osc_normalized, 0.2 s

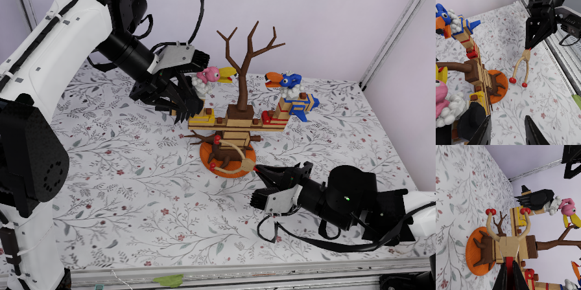R 221 -1 188, 70 65 -29, 43 -6 90, 7. L 314 168 293, -11 -74 -66, -96 26 -13, 36. Camera -122 206 699, 62 -18 -77, -10 -98 15

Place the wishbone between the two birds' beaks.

[0.028, 0.015, 0.059, 0.130, 0.124, -0.134, 1.00, -0.019, 0.036, -0.043, -0.014, 0.015, 0.003, 0.25]
